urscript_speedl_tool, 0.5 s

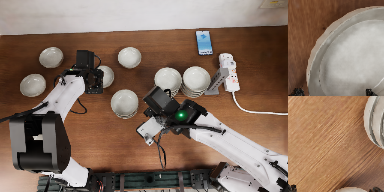R 32 652 166, -26 93 25, -68 -36 64, 52. L -211 719 340, 2 93 37, 3 -37 93, 47. Camera 793, -1 93 36, 100 1 0

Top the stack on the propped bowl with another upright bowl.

speedl(in_tool([0.000, 0.000, 0.000, 0.00, 0.00, 0.00]), a=5) # right
rq_move(113) # right
speedl(in_tool([0.001, -0.002, 0.014, -0.01, 0.01, 0.00]), a=5) # left
rq_move(131) # left
